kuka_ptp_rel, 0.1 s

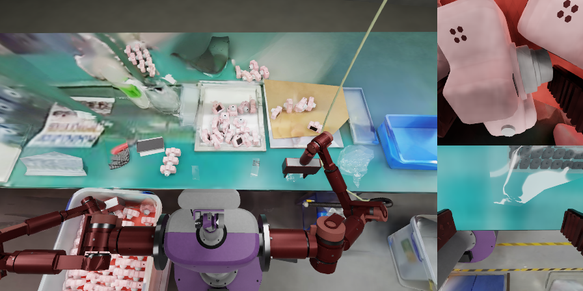R joints 147 -43 -115 -106 71 128 39, 375 -401 79, -1 1 -100, -2 -100 -1, 92. L joints 79 0 -32 -124 -50 43 107, 218 560 -85, 10 -4 -99, -38 92 -8, 64. Camera -113 -39 1284, 48 3 -88, 2 -100 -2

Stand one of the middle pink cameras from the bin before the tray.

L: PTP_REL {A1 0.00, A2 0.02, A3 0.05, A4 0.00, A5 0.06, A6 -0.02, A7 -0.04}
L: GRIP(62.4)
